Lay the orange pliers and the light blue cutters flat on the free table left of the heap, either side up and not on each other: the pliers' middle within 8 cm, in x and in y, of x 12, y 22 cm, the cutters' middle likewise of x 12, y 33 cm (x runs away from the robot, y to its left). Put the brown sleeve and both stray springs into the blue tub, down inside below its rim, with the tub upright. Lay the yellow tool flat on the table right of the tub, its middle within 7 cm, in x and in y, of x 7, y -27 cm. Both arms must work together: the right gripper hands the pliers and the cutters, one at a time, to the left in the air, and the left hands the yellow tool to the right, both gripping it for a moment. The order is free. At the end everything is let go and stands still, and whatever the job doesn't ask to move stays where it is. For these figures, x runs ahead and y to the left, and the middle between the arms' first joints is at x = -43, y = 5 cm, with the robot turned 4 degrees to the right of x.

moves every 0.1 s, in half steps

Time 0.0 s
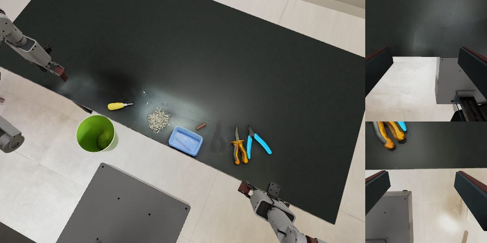C574 R559684246514595527590499455077e541673169 L383684345499600497591500458077e351662292

R500498500500500500460 L500498500500500500460
R506494502500500500460 L502494501501502498460
R506496502500500500467 L502494501501502498460
R506498502500502500486 L503496503502500501470
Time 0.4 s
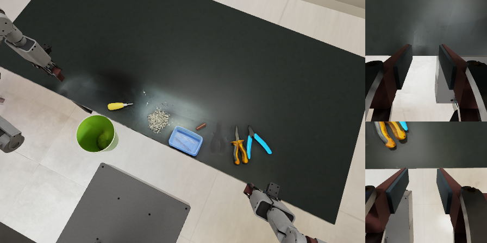C574 R559684246514595527590499456036e541673169 L383684344499600497591500458030e351662292

R506498502 L503496503502500501485
R506498502 L504496501501502498494
R504498501 L504496501
L502498501
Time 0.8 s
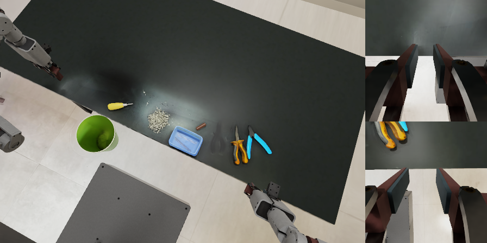C574 R559683246514595527590499456036e541673170 L383684344499600497591500458020e352662292

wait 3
L508502502500498500500e504500499
L526508503500492500500e515498500
L555516502498486499500e531496500
L581522501496480499500e546492500
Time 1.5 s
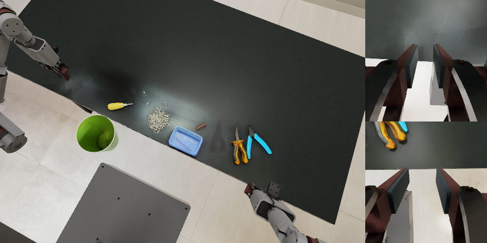C574 R559683246514595527590499456036e541673170 L391686345499600496594499466020e356661292

L601524500496474499500e558488499
L619526496496470499500e567484497
L631526491498470499500e574480495
L636524486498468501500e576476493
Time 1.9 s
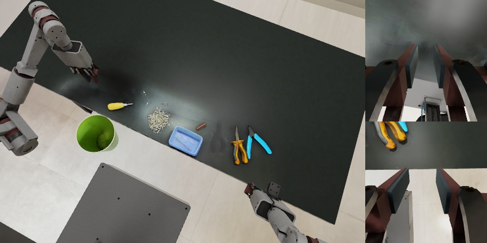C574 R559683246514595527590499456036e541673170 L417692344501600494599499490020e370658292

L638522479499468502500e579470492
L637516476501470502500e577470489
L629512472503472503500e573468488
L615508471504474501500e565468488
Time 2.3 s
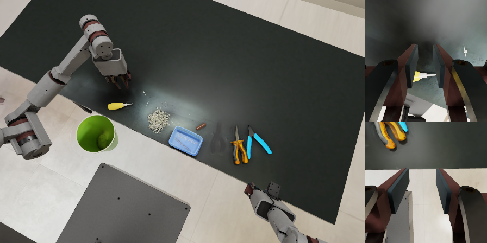C574 R559683246514595527590499456036e541673170 L444696340500600496599501514020e385651290

L601506471504478501500e555470488
L581502476506482502500e546474489
L557500482504486501500e533480492
L534500488502492501500e520488495
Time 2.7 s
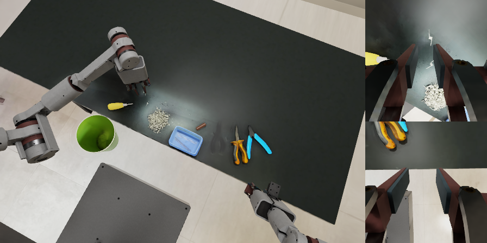C574 R559683246514595527590499456036e541673170 L460697335499600499596501526020e394647288

L512498495e507496498
hold
hold
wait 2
L500514508500506500500e491500510
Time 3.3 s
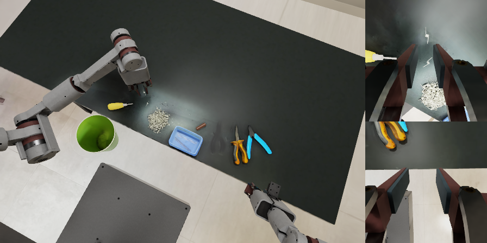C574 R559683246514595527590499456036e541673170 L461697335499600500597501526020e394646288

L498540522500512500500e476498527
L491546525500512500500e473498530
L492522514500506500500e486500515
L497504505
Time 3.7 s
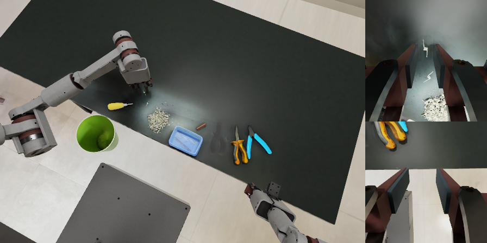C574 R559683246514595527590499456036e541673170 L460704339500600500598500520020e390646292

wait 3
L500502500
L500504500
hold
L501502498e480492530
L499504498499502502500e474490537
L495504503
